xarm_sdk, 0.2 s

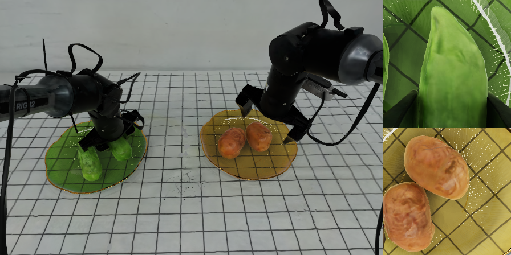R 393 -154 129, 26 -7 -96, -68 -72 -13, 101. L 417 208 53, 31 14 -94, 62 -78 9, 43. Camera 13 20 503, 71 -1 -71, -2 -100 0
right.set_servo_cartesian([393.3, -153.7, 129.1, -172.3, -13.9, -45.1])
right.set_gripper_position(842)
left.set_servo_cartesian([416.6, 208.0, 53.3, 174.5, -19.5, 40.4])
left.set_gripper_position(356)

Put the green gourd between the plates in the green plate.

right.set_servo_cartesian([393.3, -153.7, 129.0, -172.4, -13.9, -45.2])
right.set_gripper_position(849)
left.set_servo_cartesian([416.1, 210.2, 40.9, 175.2, -19.4, 40.3])
left.set_gripper_position(506)
